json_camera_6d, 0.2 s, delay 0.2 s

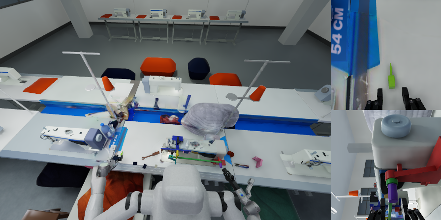R 453 465 953, -40 -71 58, 1 63 78, 26. L -428 432 1161, 8 -2 100, 99 9 -8, 33. Camera 1210, -1 -64 -77
{"right": {"position": [0.453, 0.465, 0.953], "rotation": [0.915, -0.319, 0.247, 0.008, 0.627, 0.779], "gripper": 0.026}, "left": {"position": [-0.428, 0.432, 1.161], "rotation": [0.086, -0.996, -0.031, 0.993, 0.088, -0.075], "gripper": 0.033}}

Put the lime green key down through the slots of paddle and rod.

{"right": {"position": [0.453, 0.464, 0.953], "rotation": [0.916, -0.318, 0.246, 0.009, 0.626, 0.779], "gripper": 0.026}, "left": {"position": [-0.426, 0.431, 1.182], "rotation": [0.086, -0.996, -0.032, 0.993, 0.089, -0.078], "gripper": 0.033}}
